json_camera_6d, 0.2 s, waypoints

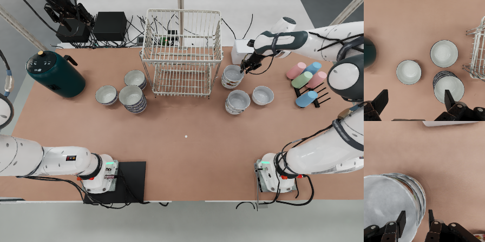R 436 -346 987, -19 35 92, 98 5 19, 40. L -456 -409 640, 1 32 95, 100 0 -1, 89. Camera 936, -2 -36 -93
{"right": {"position": [0.436, -0.346, 0.987], "rotation": [-0.024, -0.934, 0.356, 0.982, 0.046, 0.185], "gripper": 0.040}, "left": {"position": [-0.456, -0.409, 0.640], "rotation": [0.006, -0.948, 0.319, 1.000, 0.003, -0.011], "gripper": 0.089}}

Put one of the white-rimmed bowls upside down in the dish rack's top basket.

{"right": {"position": [0.434, -0.344, 0.995], "rotation": [-0.026, -0.934, 0.357, 0.981, 0.045, 0.188], "gripper": 0.040}, "left": {"position": [-0.456, -0.409, 0.640], "rotation": [0.006, -0.948, 0.319, 1.000, 0.003, -0.011], "gripper": 0.089}}
